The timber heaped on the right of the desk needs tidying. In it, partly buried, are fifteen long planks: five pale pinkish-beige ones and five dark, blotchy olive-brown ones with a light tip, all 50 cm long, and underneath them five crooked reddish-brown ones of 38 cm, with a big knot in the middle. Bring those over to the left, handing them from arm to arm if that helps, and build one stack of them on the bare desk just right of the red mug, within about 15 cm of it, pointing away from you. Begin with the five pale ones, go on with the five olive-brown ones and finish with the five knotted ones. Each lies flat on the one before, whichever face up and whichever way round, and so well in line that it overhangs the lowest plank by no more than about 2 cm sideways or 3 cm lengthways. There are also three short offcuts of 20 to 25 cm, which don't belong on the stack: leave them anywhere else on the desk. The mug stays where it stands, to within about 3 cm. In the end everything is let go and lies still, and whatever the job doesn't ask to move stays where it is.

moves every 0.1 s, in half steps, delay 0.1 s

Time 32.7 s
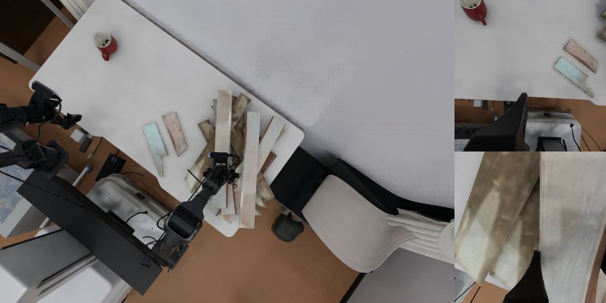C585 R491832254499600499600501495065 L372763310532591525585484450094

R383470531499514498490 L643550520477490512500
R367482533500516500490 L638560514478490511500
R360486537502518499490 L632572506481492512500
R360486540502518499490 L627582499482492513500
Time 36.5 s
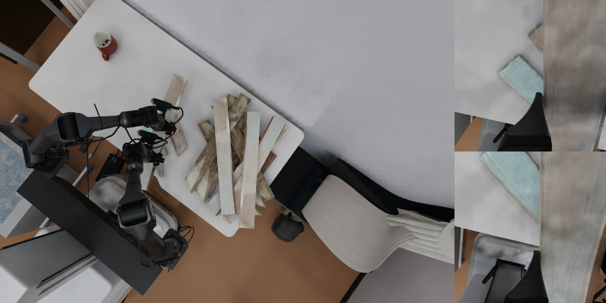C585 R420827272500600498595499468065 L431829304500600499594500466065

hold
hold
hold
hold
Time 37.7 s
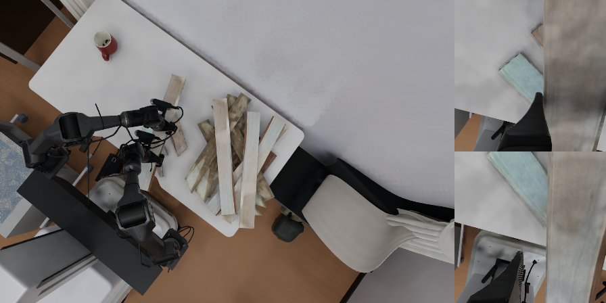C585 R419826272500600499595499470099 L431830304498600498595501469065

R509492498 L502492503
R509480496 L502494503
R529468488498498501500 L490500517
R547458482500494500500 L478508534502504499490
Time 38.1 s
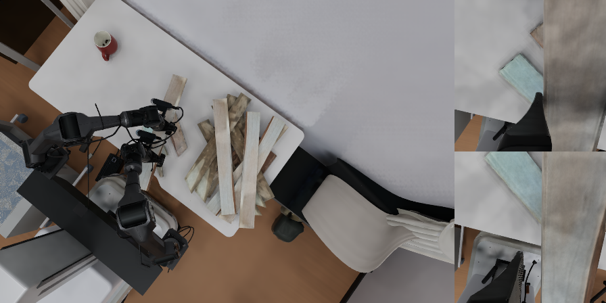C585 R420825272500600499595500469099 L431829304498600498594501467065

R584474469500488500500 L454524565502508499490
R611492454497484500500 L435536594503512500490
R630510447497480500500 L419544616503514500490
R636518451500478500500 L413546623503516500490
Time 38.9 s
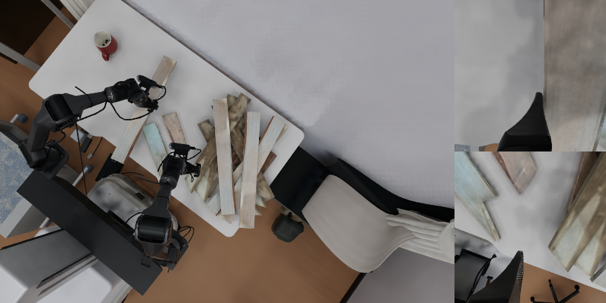C585 R461825258500600497599500488099 L409838335500600498589499454065

R638520454504476499500 L403558621502520503490
R638522454503476500500 L401560617501520504490
R629526455501478502500 L403560618501520504490
R623524457501480502500 L406554621502520503490
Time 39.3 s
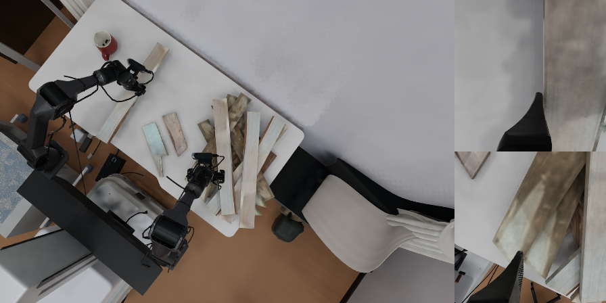C585 R484828249499600498600501500099 L394846355499600498583499445065

R598516474503484500500 L411550615501518502490
R572512483504486499500 L417548605501516502490
R539508496503492500500 L435540576500514503490
R517506502 L451532552498510504490
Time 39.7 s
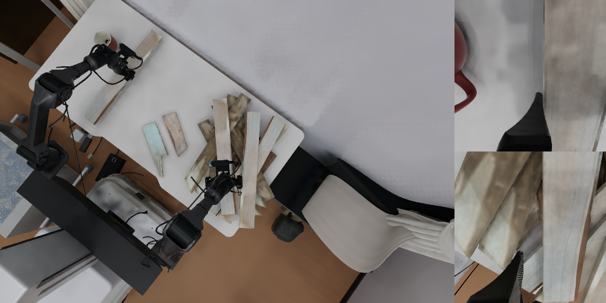C585 R498831245499600499600501508099 L381852374501600501578500438065

R506502505 L468524521495506504490
R501502504 L484518502
R499502506 L488514494
R499502506 L491514494
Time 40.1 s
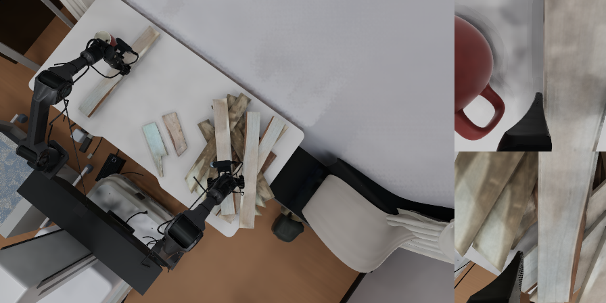C585 R499831245499600499600501508099 L379853377500600501576500435065

R499502506 L492514493
R501500504 L494512495
L496508495
L498502497
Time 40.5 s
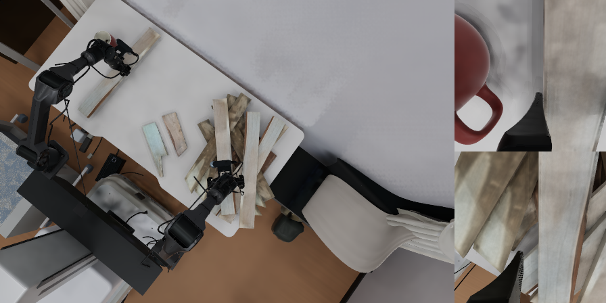C585 R499831245498600500600502508099 L378855376499600499576500435065

hold
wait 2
R500518500500500500491 L498514501502498499490
R503532500500500500491 L498528501503496498490
R503530500502500499495 L498528501
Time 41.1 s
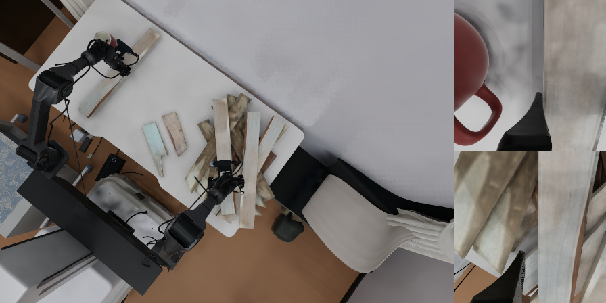C585 R499833246498600500600502508091 L378856376499600499576500435065

R503530500 L498530501
R500530500 L500524503
R498532497 L500520503
R495528494 L499518506503496498490
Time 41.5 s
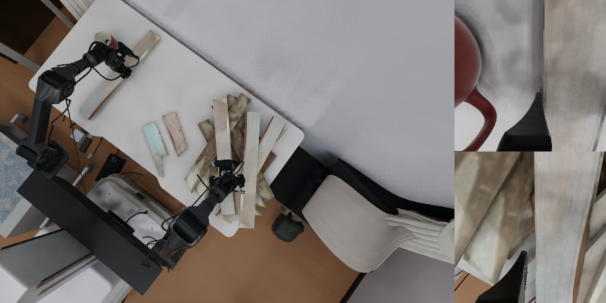C585 R500837246499600501600501508091 L378860375499600499576500435065

R495524494 L500516507505496496490
R495522494 L499516506
R495522494 L500512503
R495522494 L498510501
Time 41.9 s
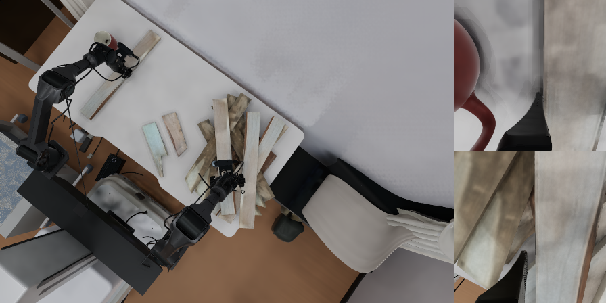C585 R500841247499600501600501508091 L378861376500600500577500436065

R494518492 L498510501
R494512492 L498510501
R494506492 L498510501
R494504492 L498510501
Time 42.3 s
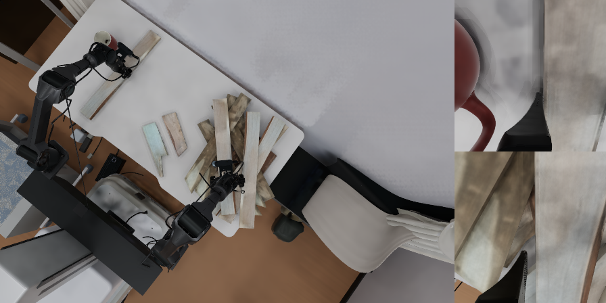C585 R500842246499600501600501508091 L378861376500600500577500436065

R492504493 L498510501
R492504493 L498508501
R494504495 L498510501
R498502497 L498510501
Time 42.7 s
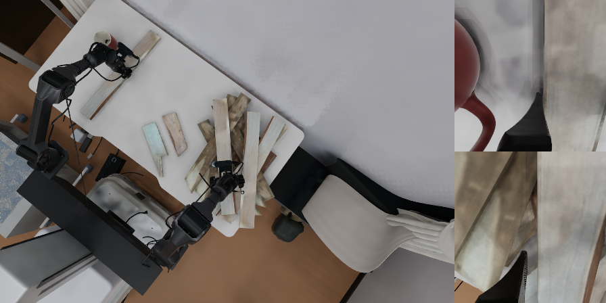C585 R499843246499600501600501508091 L378861376500600500577500436065

L500508500
L500508500
L498508501
R500500500500500500460 L498508501500496500530
R500500500500500500460 L498508501500498500530
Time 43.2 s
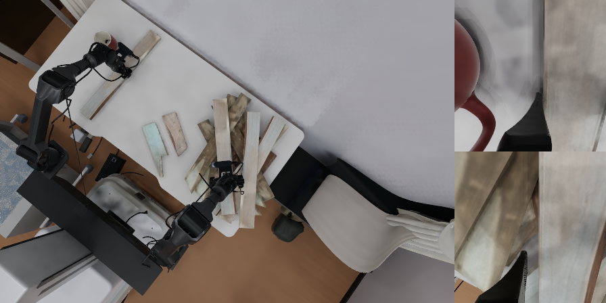C585 R499843245499600500600501508077 L378861376501600501577500436069

R500500500500500500460 L500508500500498500525
R500500500500500500460 L499502498500500500506
R500500500500500500460 L500502497
R500500500500500500460 L502502496
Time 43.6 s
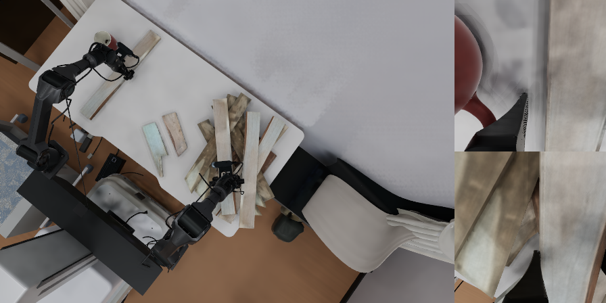C585 R499843245499600501600501508065 L378862377501600501578500437093

L502502496
L500496497
L498488497
R500498500 L504466489
R500496500 L512446479498498501500
R500482500 L530426460498496501500
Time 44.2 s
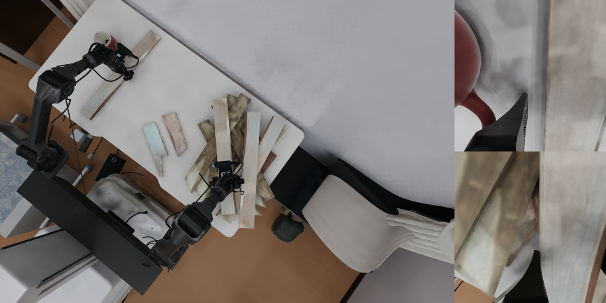C585 R499843245499600501600501508065 L377861375501600501578500438093

R500466500 L550414443500494500500
R488444504499502498490 L564422419498492501500
R477426510498504497490 L571434404498490501500
R447434522498508497490 L573442398498488501500
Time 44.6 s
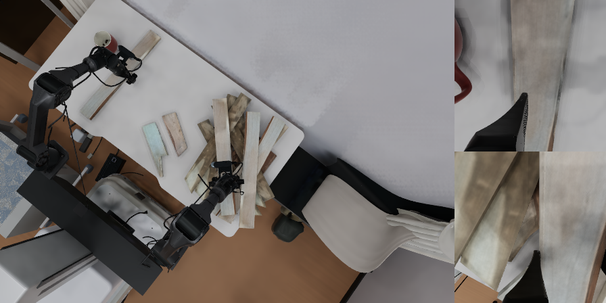C585 R498837246498600500600502506065 L387850364501600500582499442093

R418448531498512497490 L573442398498488501500
R387468540499516498490 L573442400498486501500
R371478545500520500490 L573440400498488501500
R362484549502522499490 L571442399500488503500
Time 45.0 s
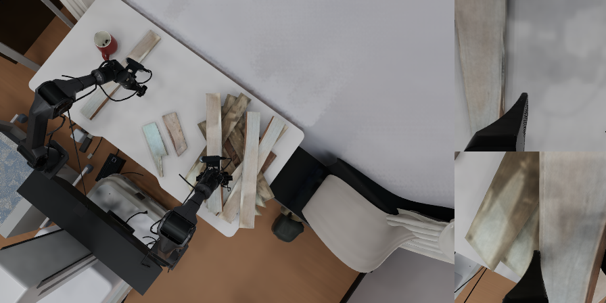C585 R481832251499600498600501500065 L399843347501600499586499449093

R361486552503522498490 L570442397500488503500
R361486552503524498490 L569442398500486503500
R362486553503524498490 L569442398500486503500
R361484555504524499490 L571438402500488503500
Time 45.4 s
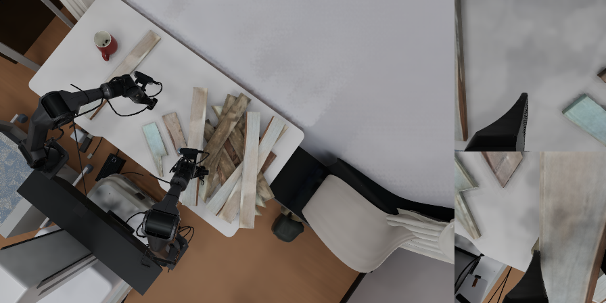C585 R457832258499600497599500488065 L411837330500600498590499456093

R363484561504524499490 L572436403500488500500
R363486561504522499490 L572434403500488500500
R362486559503522498490 L572436403500486500500
R378486551503520498490 L563446415500488500500
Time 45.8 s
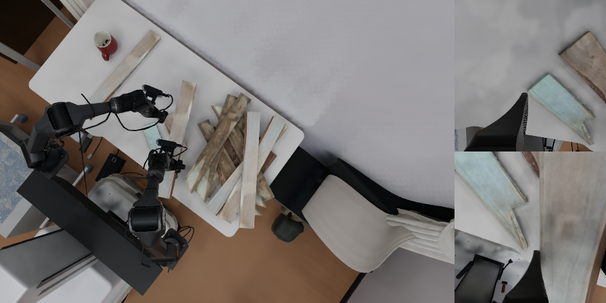C585 R434831266500600497597500477065 L424829314500600498593499463093

R395486547503518498490 L551462424500490503500
R431488534503512500490 L529492448498494504500
R459488526503510500490 L516512468498496504500
R482488516502506499490 L506522485
